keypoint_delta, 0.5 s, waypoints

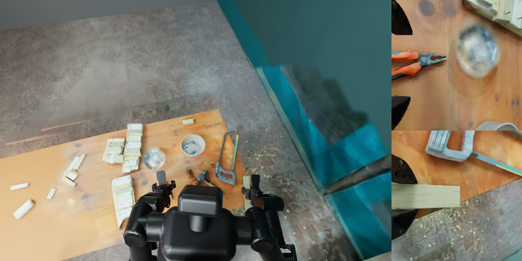R 374 1441 446, 2 87 50, 100 0 -3, 38. L -170 1397 465, -12 81 58, 98 0 19, 90. Camera 1473, 2 85 53, 100 -2 0

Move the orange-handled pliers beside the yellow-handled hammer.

R499510500469499500529499499 L508515502478516487497516458
